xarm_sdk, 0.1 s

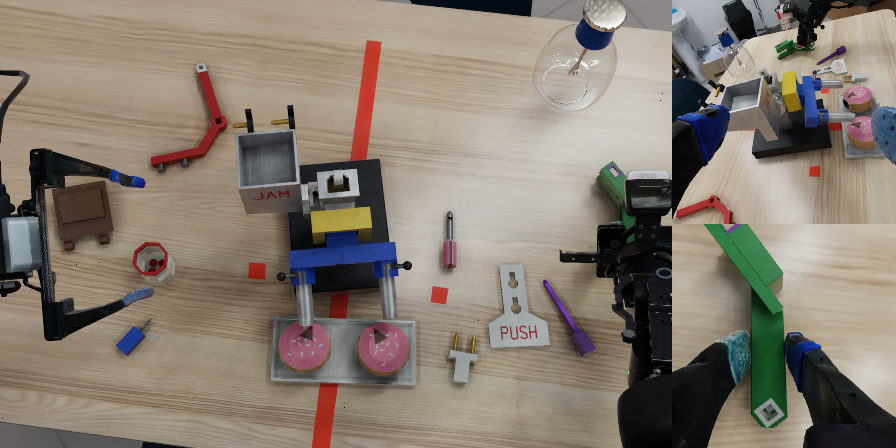R 387 -333 31, 64 -14 -76, 4 -98 21, 21. L 251 172 234, 25 -96 -14, -93 -20 -30, 91. Camera 60 -25 895, 32 4 -95, 12 -99 0
right.set_servo_cartesian([387.4, -332.9, 30.7, 164.6, -38.4, 11.9])
right.set_gripper_position(192)
left.set_servo_cartesian([250.5, 172.2, 234.2, -114.0, -70.7, -142.7])
left.set_gripper_position(847)

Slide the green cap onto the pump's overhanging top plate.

right.set_servo_cartesian([387.4, -332.9, 30.7, 164.6, -38.3, 11.9])
right.set_gripper_position(63)
left.set_servo_cartesian([250.6, 172.0, 234.2, -114.2, -70.6, -142.5])
left.set_gripper_position(848)
